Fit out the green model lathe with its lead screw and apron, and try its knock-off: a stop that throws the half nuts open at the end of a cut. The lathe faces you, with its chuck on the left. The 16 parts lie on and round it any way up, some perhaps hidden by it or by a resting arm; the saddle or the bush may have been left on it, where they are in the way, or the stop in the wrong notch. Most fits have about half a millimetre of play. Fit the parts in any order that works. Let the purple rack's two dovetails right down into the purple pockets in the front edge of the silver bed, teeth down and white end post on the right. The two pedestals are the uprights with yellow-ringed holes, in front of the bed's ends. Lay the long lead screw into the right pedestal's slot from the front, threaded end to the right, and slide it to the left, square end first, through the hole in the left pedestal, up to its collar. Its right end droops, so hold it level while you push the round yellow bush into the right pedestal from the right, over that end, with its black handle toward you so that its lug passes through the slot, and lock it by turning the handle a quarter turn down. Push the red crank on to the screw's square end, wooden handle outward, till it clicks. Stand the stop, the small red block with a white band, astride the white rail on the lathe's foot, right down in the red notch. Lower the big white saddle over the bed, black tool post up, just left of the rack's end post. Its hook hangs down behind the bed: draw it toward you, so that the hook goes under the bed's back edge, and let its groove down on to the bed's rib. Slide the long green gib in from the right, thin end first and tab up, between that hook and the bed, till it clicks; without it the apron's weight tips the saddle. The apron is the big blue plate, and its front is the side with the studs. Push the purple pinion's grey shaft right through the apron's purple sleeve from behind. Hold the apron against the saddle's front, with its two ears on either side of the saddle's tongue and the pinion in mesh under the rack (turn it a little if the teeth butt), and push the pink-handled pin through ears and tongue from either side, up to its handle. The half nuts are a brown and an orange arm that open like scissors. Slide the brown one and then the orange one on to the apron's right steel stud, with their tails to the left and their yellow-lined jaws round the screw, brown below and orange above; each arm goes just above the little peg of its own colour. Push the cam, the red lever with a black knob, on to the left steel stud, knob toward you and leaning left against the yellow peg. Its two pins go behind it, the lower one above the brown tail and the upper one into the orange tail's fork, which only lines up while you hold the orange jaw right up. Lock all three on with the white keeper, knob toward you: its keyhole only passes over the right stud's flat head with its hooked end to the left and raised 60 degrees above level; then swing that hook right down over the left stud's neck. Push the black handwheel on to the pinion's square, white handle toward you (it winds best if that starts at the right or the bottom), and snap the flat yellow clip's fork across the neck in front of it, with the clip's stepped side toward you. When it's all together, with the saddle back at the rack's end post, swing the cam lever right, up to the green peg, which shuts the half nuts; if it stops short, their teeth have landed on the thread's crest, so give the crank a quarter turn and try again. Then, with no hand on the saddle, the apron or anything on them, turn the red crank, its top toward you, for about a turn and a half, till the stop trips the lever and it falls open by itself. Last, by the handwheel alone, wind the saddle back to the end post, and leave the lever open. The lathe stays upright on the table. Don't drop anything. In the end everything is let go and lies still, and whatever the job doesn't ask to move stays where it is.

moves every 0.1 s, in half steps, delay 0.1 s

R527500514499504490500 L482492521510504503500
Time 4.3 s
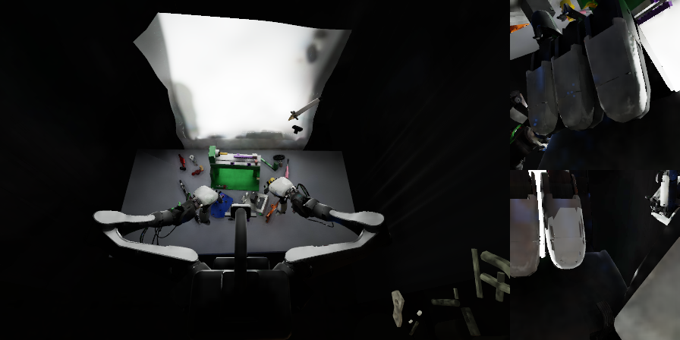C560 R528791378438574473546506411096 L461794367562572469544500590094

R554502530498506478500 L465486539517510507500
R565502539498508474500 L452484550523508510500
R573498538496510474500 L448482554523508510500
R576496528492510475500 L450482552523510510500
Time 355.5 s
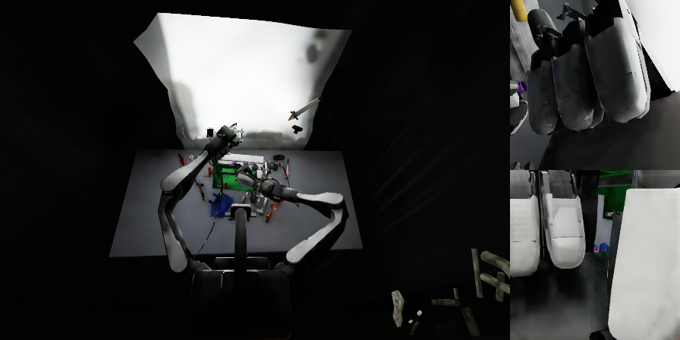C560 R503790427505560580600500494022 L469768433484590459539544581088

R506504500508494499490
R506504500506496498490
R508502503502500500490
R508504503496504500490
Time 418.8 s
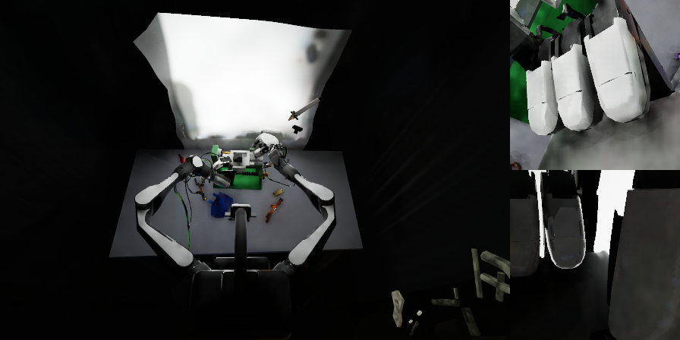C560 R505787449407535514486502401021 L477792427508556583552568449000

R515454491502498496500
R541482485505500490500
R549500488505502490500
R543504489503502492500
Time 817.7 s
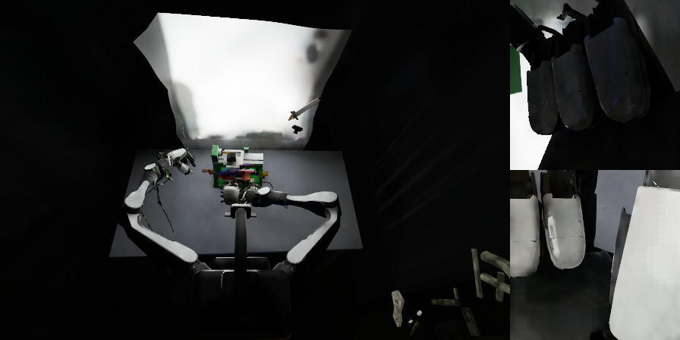C560 R485810398500598519600500497034 L430799427594533492502517599028

R499498514
R501498516
R501498518
R499498512
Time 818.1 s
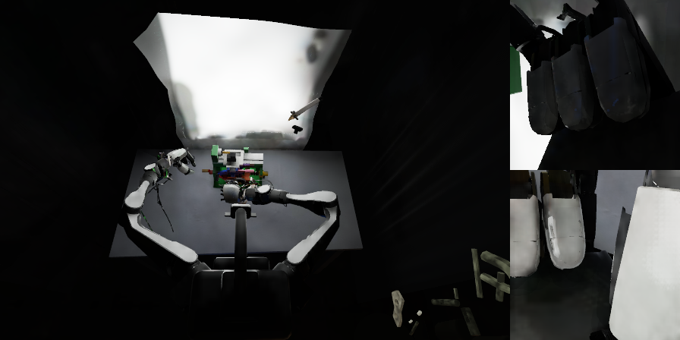C560 R485810401500598519600500497034 L430799427594533492502517599028

R498498506
hold
hold
hold
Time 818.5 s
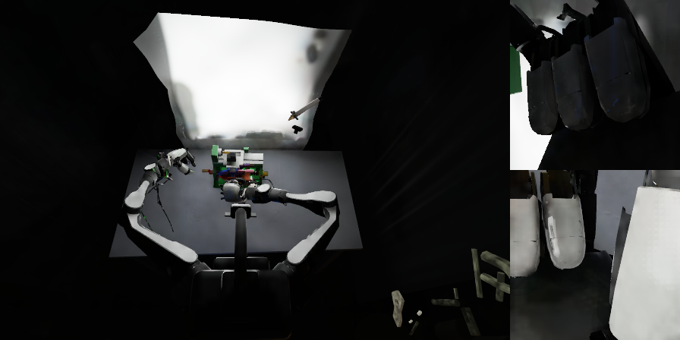C560 R485810401500598519600500497034 L430799427594533492502517599028

hold
R500500500502498500468
R500500500502498500468
R500502500500500500482
R502502500500500500490
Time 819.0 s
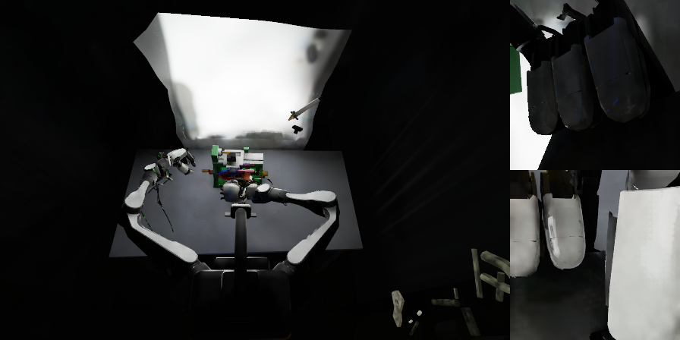C560 R485810401500598520600501498014 L430799427594533492502517599028

R502500500500500500490
R500500500500500500490
hold
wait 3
R512504499
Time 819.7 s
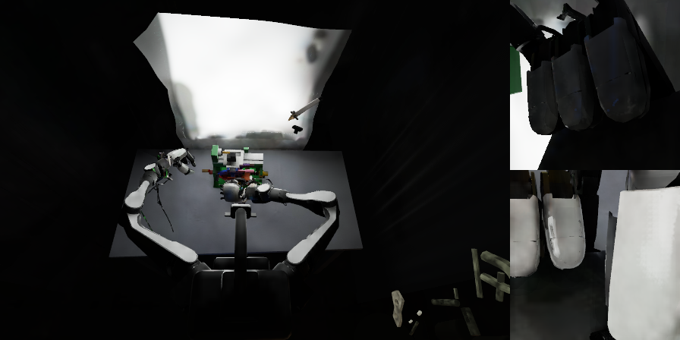C560 R485810401500598520600501497014 L430799427594533492502517599028

R522508498
R528508498
R530506498
R530502500
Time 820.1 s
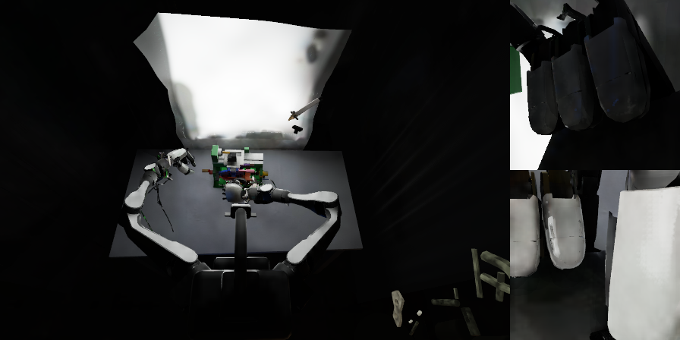C560 R488810401499598520600502498014 L430799427594533492502517599028

R530502500
R530500500
R530498500
R530494500
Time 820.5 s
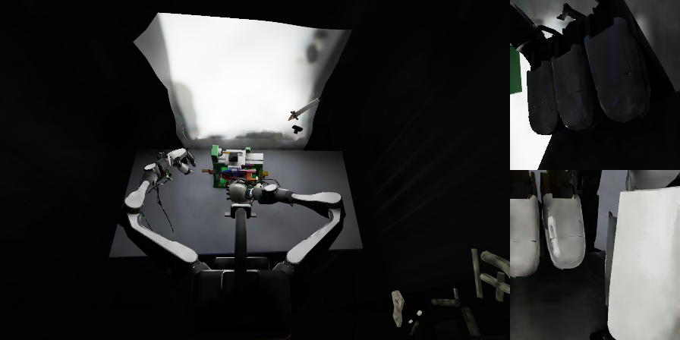C560 R493810401499598520600502498014 L430799427594533492502517599028

R530492498
R528490500
R526486500
R524484500
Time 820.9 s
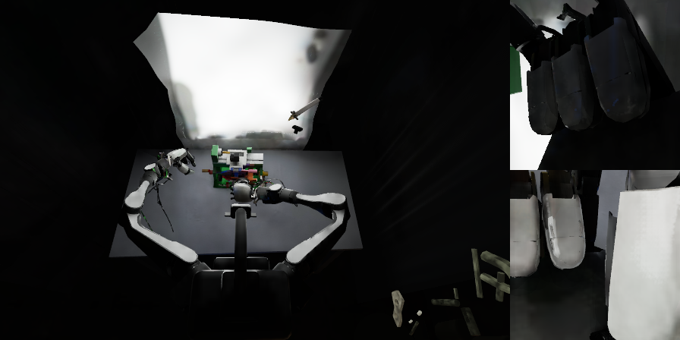C560 R498809401499598520600501498014 L430799427594533492502517599028

R522484500
R520482500
R520480500
R518478499
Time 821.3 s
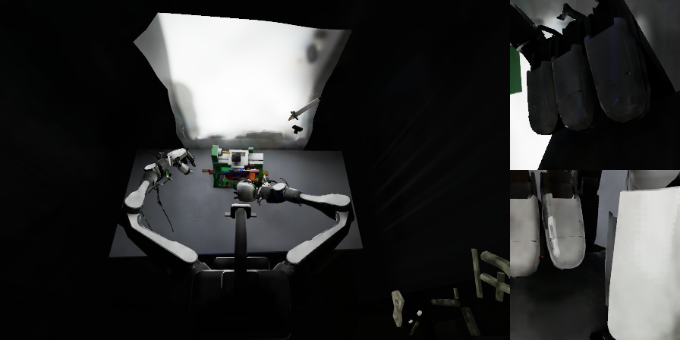C560 R502806401500598519600501498014 L430799427594533492502517599028

R514476499
R508484499
R504492500
hold
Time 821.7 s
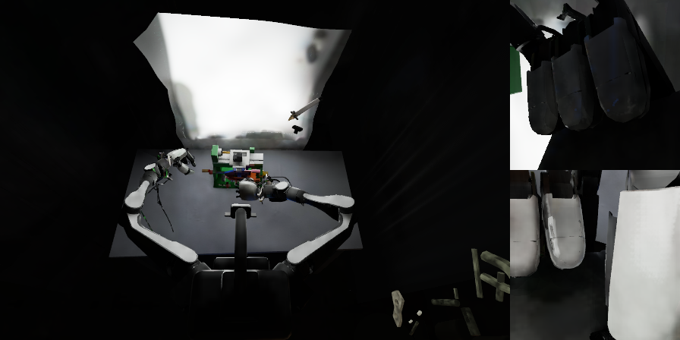C560 R504803401500598519600501498014 L430799427594533492502517599028

hold
hold
R502496502
R504494502
R502492500
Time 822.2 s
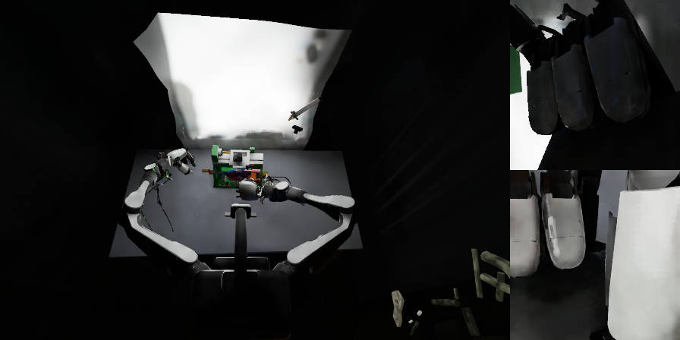C560 R504803401500598519600501498014 L430799427594533492502517599028

R502490498
R500494498
hold
hold
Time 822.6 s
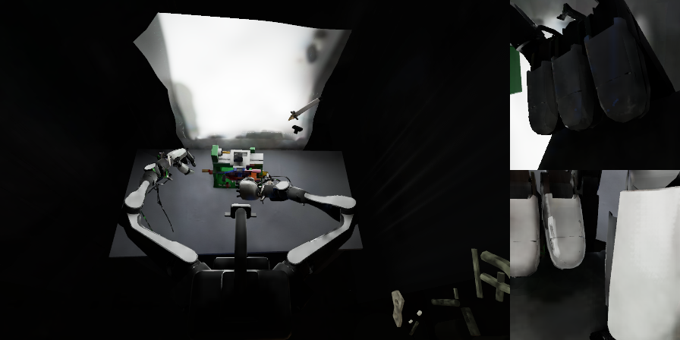C560 R504802400500598520600501498014 L430799427594533492502517599028

hold
hold
hold
R500500500500500500522
R500500500500500500522
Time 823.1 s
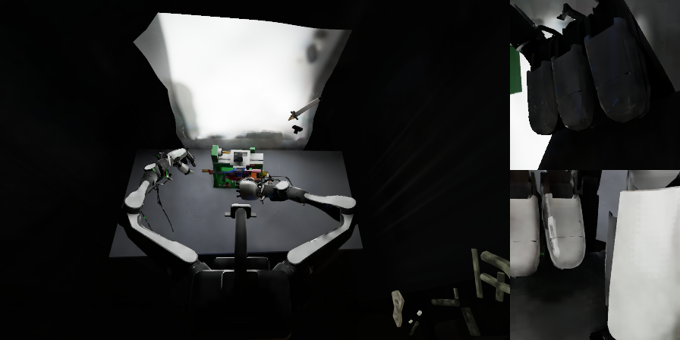C560 R504802400500598520600501498014 L430799427594533492502517599028

R500500500500500500515
R500500500500500500510
R500500500500500500507
R500500500500500500506
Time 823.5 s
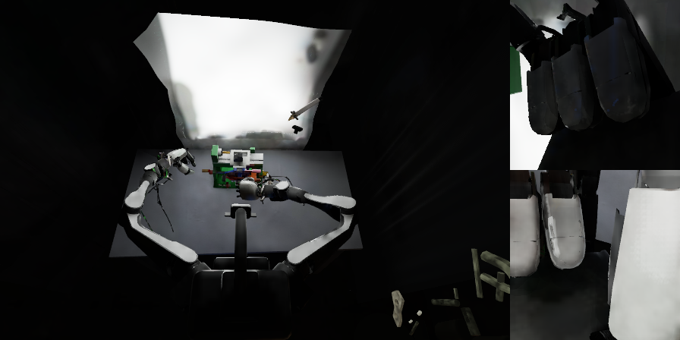C560 R504802400500598520600501498024 L430799427594533492502517599028

R500500500500500500505
R500500500500500500505
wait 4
R501502484
R501502466
R500504444
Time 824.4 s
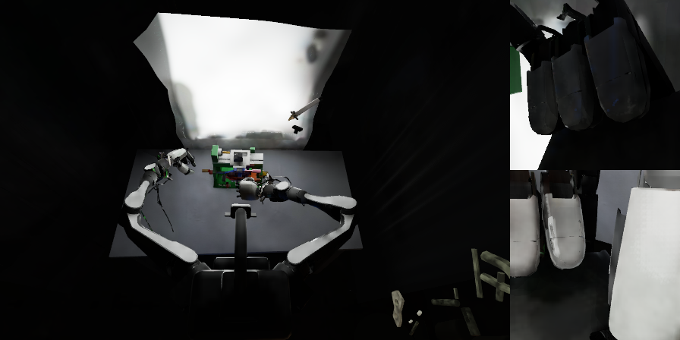C560 R504801399500598521600501497025 L430799427594533492502517599028

R499504430
R528498444
R557494464
R567492485
